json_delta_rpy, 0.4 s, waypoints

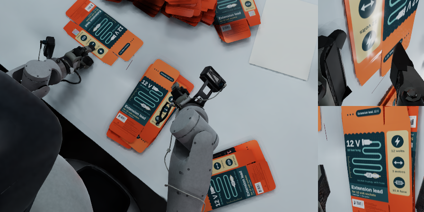R 472 -74 184, 47 41 -78, 0 -88 -47, 79. L 428 298 30, 79 -3 -61, 61 -2 80, 34. Camera 194 -196 1210, 19 15 -97, 62 -78 0

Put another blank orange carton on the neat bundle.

{"right": {"position": {"x": -0.1, "y": 0.1, "z": -0.1}, "rotation": {"roll": -0.1, "pitch": 0.0, "yaw": 0.0}}, "left": {"position": {"x": -7.6, "y": -1.6, "z": 24.7}, "rotation": {"roll": 1.2, "pitch": 0.7, "yaw": -1.2}, "grip": 0.33}}
